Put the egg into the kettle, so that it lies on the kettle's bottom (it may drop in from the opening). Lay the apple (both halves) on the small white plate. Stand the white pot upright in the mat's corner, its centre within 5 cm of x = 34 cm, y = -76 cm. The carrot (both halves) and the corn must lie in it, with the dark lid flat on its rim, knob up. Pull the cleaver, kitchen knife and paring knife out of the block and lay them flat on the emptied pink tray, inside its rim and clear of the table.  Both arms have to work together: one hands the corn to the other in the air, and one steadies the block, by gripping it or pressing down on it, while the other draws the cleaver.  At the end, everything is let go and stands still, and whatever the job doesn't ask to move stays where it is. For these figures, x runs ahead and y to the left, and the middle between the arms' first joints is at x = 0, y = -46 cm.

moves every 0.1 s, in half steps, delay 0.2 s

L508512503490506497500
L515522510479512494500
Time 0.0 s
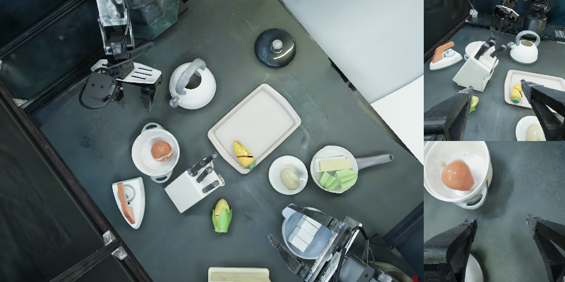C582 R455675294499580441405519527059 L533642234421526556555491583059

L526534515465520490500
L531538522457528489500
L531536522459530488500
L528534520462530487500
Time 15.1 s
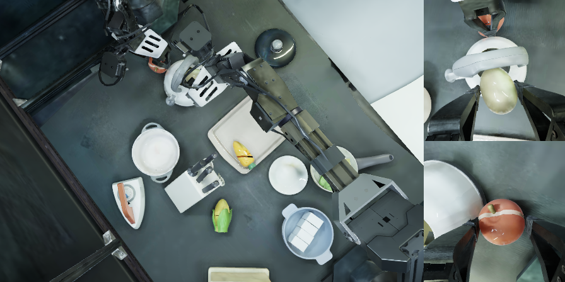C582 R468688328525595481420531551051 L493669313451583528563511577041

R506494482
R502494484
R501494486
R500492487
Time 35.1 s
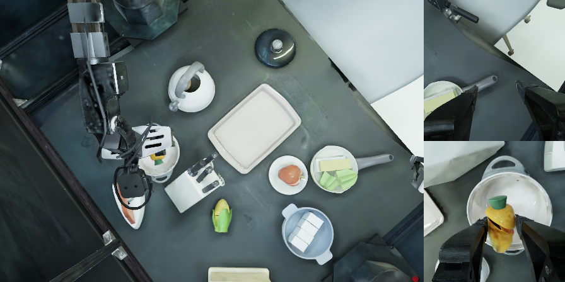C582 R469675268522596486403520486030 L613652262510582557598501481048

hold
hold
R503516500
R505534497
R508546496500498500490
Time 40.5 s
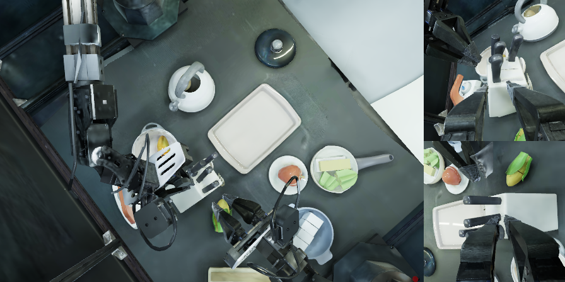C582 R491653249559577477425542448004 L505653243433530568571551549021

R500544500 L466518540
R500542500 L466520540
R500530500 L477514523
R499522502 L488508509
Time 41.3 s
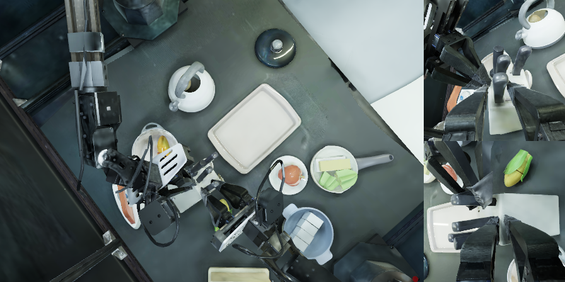C582 R491658249561576477427542447004 L499655250432528568571550550021

R500512500 L498504499
R500510500
R499510502
R500508500
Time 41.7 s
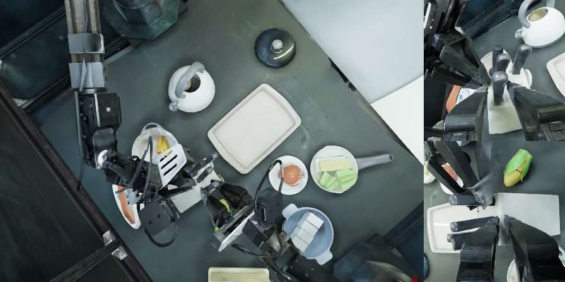C582 R491658249561576477427543447004 L499655250432529568571550550021

R497510500
R497510500
R497510500
R497508500
R500508500
R500508500
R500508500
R500508500
R500508500
R497508500
R497508500
R500508500
R500508500
R500514500 L500500500500500500479
R500520500 L500500500500500500479
R500520500 L500500500500500500491
R499520502 L500502500500500500492
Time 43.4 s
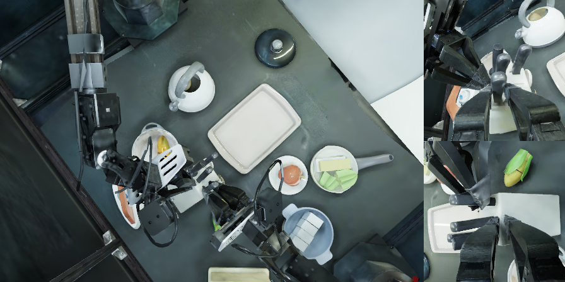C582 R491658249562575477427543447004 L499655250432529568571550550010

R498520503 L500500500500500500492
R499518502
R499518502
R498520503
R498520503
R497518500
R497518500
R498520503
R498520503
R498520503
R498520503
R498520503
R497518500
R497518500 L502492501
R499520502 L505484504500500503492
R498520503 L515462510
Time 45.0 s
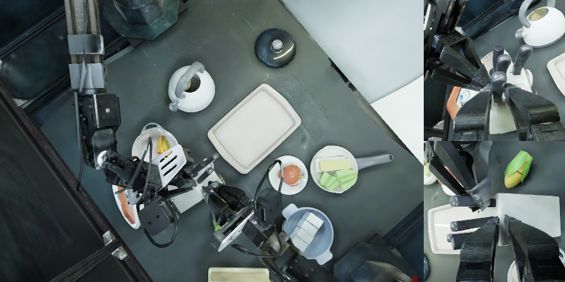C582 R492658248562575476427544447005 L499655250432529567571550549009

R498520503 L528442520
R498518503 L537424527
R498518503 L542416531
R498518503 L544414532
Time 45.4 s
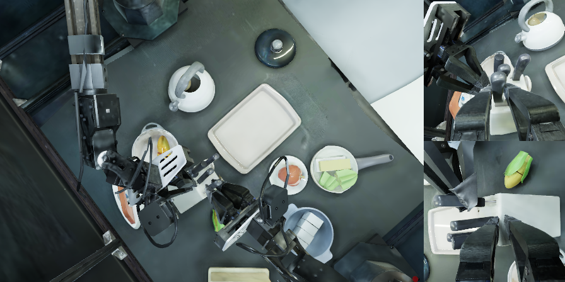C582 R492658248562575476427544447005 L502648252432529567571551550009

R498518503 L544414532
R496520505 L544432535489502504492
R496520505 L544450535479502504492
R494482501501500506500 L549476538462506506492
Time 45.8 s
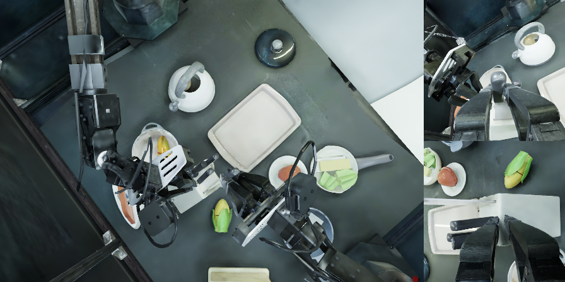C582 R492658248562575476427544447005 L509636257432530567570552549009

R494446498498500506500 L550494540448510508492
R455446521500514513500 L551508538439514506492
R422450540500530516500 L550514537438516502492
R394470564500546523520 L545524533440516496492
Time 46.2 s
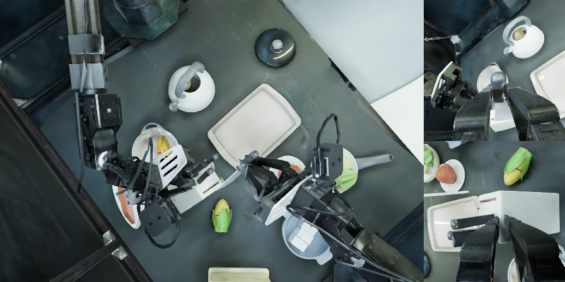C582 R490657250558578478425542449004 L518634264433546559570566528009

R382490575498556529520 L542534533439516493492
R385508585496558530511 L538542533440518489492
R390522591496558530500 L538546535439518487492
R391536587498556532500 L537554537440520486492
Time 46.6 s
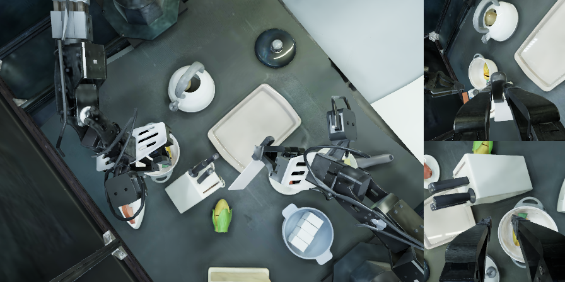C582 R472656263537586465408530476024 L525640269441568544573568494009

R390546581498554532500 L536558541441522484492
R425560540498536522500 L535566543441522481492
R456568504497520513500 L534570544442522480492
R481560485498508506500 L531580548443522478492
